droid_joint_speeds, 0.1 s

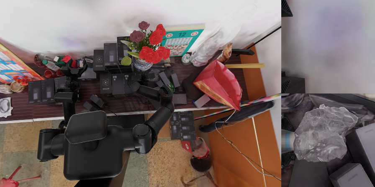R joints 130 -138 -91 -96 -144 -63 -63, 448 -307 23, 23 -32 -92, -97 -9 -21, 33. L joints -1 12 0 -118 13 37 -2, 587 229 255, 96 -13 -26, -14 -99 -1, 103. Camera 121 -226 1216, 15 -1 -99, -8 -100 0

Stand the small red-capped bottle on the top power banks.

[0.01, 0.04, -0.03, -0.06, -0.02, 0.00, 0.00, 0.86, 0.00, 0.00, 0.00, 0.00, 0.00, 0.00, 0.00, 0.00]
